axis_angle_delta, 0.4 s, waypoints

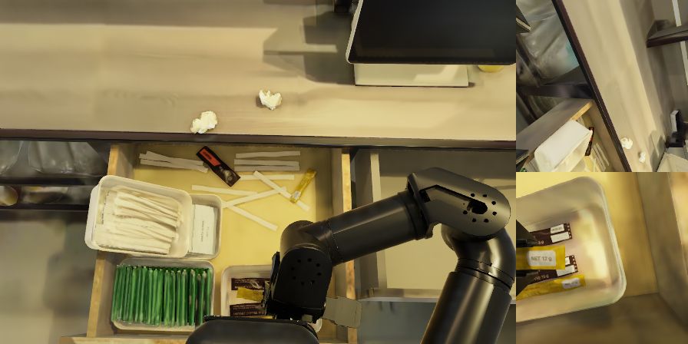R 179 -58 -74, 1 7 -100, -98 18 0, 19. L 265 532 198, 70 -40 -59, -50 -86 -2, 105. Camera 143 -10 904, 31 1 -95, 2 -100 0

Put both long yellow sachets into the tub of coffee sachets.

right position: 0.0 0.0 -4.0; gripper: 0.0
